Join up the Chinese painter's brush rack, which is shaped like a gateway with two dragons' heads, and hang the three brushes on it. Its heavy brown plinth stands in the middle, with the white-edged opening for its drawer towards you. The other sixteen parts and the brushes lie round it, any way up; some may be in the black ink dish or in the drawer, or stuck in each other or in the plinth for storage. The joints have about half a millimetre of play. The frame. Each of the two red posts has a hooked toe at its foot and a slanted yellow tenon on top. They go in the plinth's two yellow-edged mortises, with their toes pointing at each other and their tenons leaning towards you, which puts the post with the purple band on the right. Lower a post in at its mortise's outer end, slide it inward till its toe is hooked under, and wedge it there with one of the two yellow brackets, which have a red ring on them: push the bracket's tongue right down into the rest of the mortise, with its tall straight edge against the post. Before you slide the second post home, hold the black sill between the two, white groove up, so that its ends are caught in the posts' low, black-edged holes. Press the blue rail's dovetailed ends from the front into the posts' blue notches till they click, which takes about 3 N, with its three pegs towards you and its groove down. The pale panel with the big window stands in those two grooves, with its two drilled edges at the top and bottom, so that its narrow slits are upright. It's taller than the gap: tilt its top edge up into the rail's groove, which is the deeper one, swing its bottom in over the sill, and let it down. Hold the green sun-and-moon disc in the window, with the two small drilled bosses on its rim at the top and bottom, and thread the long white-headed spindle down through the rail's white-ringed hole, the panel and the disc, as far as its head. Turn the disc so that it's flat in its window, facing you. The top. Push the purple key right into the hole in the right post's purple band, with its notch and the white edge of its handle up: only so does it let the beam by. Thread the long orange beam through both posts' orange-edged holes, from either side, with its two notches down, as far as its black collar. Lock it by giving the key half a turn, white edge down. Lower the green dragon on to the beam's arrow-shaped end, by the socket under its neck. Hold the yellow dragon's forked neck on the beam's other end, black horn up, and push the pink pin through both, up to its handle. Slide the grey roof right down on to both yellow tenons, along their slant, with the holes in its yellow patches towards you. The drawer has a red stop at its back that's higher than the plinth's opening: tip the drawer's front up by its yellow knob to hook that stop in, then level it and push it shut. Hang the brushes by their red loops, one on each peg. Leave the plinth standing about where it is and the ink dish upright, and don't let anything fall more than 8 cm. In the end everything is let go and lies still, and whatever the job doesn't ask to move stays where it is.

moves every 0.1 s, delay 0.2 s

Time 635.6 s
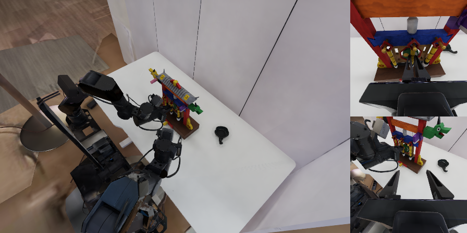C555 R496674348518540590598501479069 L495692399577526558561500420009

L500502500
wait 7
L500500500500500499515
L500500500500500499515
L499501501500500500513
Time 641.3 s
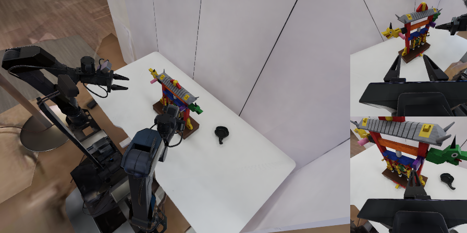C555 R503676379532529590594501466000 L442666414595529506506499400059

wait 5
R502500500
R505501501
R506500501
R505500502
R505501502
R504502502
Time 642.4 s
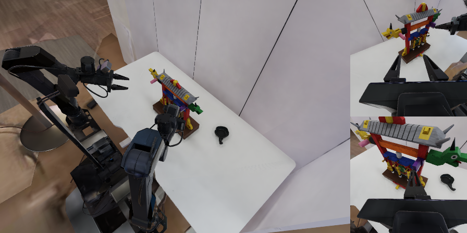C555 R504675380532528591594502466000 L442666414596529506506499400059

R504502501
R503502500
R503502499
R502502499
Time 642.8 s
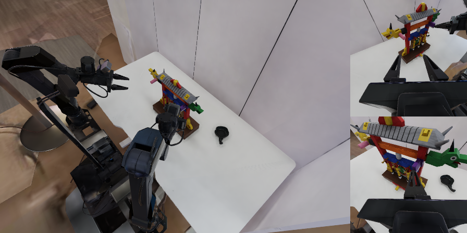C555 R504675381532528591594502466000 L442666414596529505506499400059

R502502499
R502502499
R502502500
hold
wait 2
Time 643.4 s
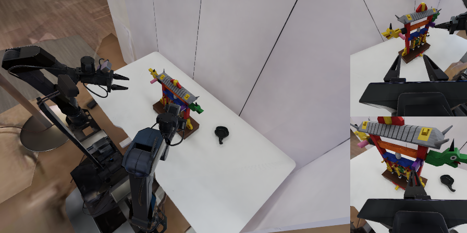C555 R505675381532528591594502467000 L442666414596529505506499400059

hold
hold
hold
hold
R501501500
R502501501
R502501501
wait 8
R498500498
R494499497
R493499496
R492498495
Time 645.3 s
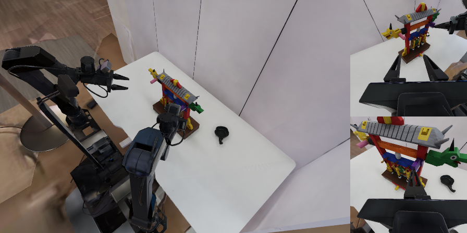C555 R505676381532528590594501466000 L442666414596529505506499400059

R485496485
R477494476502498500500
R475490469502497500540
R478491466501496500540
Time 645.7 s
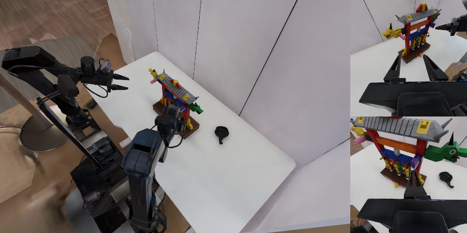C555 R502676376533529590594501465000 L442666414596529505506499400059

R487488464500496500540
R495488462500496500530
R500486464501497500517
R501490474501499500507
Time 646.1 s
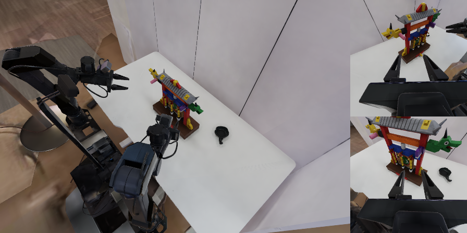C555 R496674363528530591595501470053 L442666414596529505506499400059

R501491479501498500500
R500492481500497500500
R502492481
R501491485502499499500
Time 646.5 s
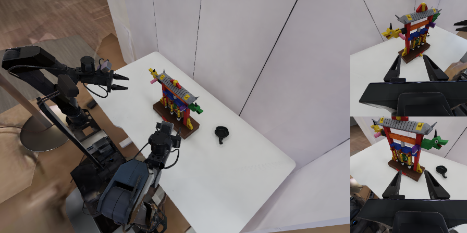C555 R498671355526531592596501473059 L442666414596529505506499400059

R500494487501498499500
R499496489
R499495490
R499495491501498500500
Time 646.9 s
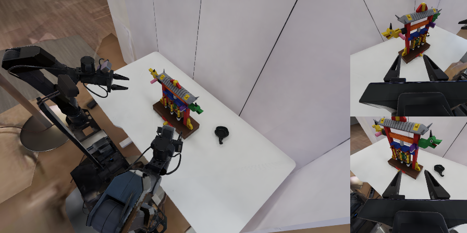C555 R499670350525531592596501474059 L442666414596529505506499400059

R499495491
R500495492
R499495495
R498496497
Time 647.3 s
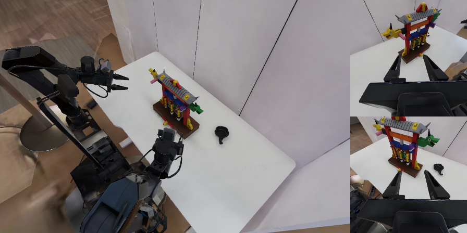C555 R499669347523531592597501475059 L442666414596529505506499400059

R497497498
R497497499
R497498499
R497498499
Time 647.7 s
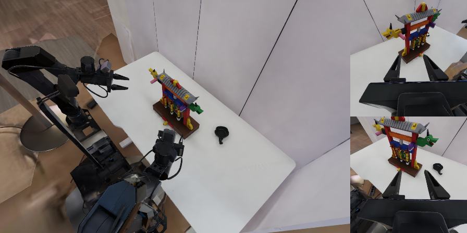C555 R499669347524531592597501475059 L442666414596529505506499400059

R498498499
R498499500
hold
hold
hold
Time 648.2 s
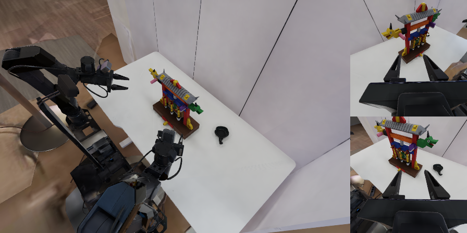C555 R499668346523530592597501475059 L442666414596529505506499400059

hold
hold
hold
hold
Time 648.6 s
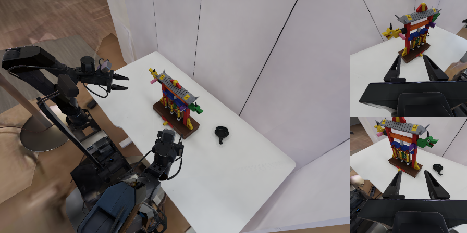C555 R499668346523530592597501475059 L442666414596529505506499400059

hold
hold
hold
hold
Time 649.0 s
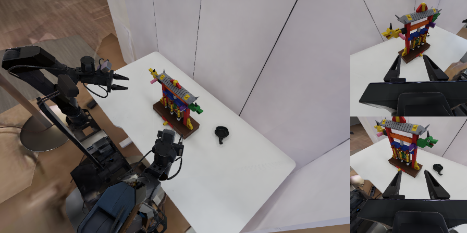C555 R499668346523530592597501475059 L442666414596529505506499400059

hold
hold
hold
hold
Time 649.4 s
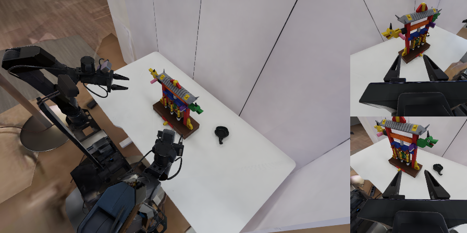C555 R499668346523530592597501475059 L442666414596529505506499400059

done
